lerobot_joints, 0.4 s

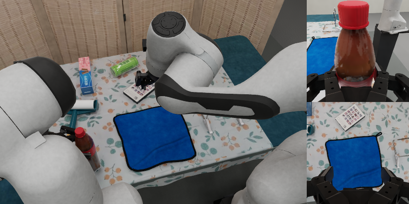R joints 23 -33 14 -149 -8 131 4, 364 -17 324, 33 -5 -94, -14 -99 0, 85. L joints 16 4 18 -148 -43 94 114, 299 252 164, -13 -90 -42, -99 14 1, 52. Camera -182 154 954, 60 -17 -78, -27 -96 0
{"right_j1.pos": 23.3, "right_j2.pos": -32.5, "right_j3.pos": 14.3, "right_j4.pos": -148.6, "right_j5.pos": -8.0, "right_j6.pos": 131.0, "right_j7.pos": 4.1, "right_grip.pos": 100, "left_j1.pos": 15.6, "left_j2.pos": 3.8, "left_j3.pos": 18.2, "left_j4.pos": -148.0, "left_j5.pos": -43.0, "left_j6.pos": 93.9, "left_j7.pos": 114.4, "left_grip.pos": 61}

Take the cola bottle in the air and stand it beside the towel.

{"right_j1.pos": 23.3, "right_j2.pos": -32.5, "right_j3.pos": 14.3, "right_j4.pos": -148.6, "right_j5.pos": -8.0, "right_j6.pos": 131.0, "right_j7.pos": 4.2, "right_grip.pos": 100, "left_j1.pos": 15.2, "left_j2.pos": 4.4, "left_j3.pos": 18.2, "left_j4.pos": -147.6, "left_j5.pos": -43.9, "left_j6.pos": 94.4, "left_j7.pos": 114.7, "left_grip.pos": 14}
